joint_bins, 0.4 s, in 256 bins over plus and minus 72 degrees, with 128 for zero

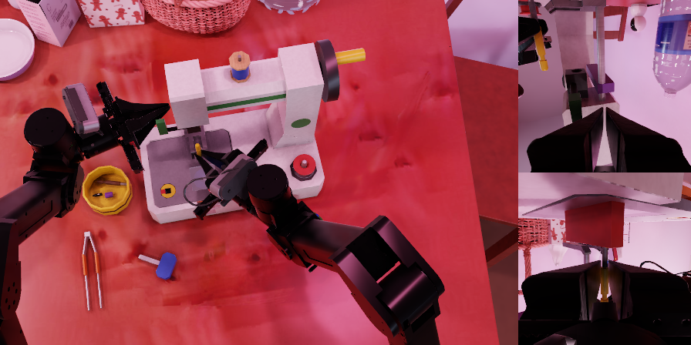R joints 36 118 55 50 -9 -3, 410 45 108, 66 71 -23, -73 68 -1, 7. L joints -7 116 61 56 59 0, 460 100 192, 40 -92 1, 92 40 2, 3. Camera -13 -43 1106, 36 -1 -93, -3 -100 0

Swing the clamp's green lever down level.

128 128 128 128 129 128 0 128 128 128 128 128 128 8
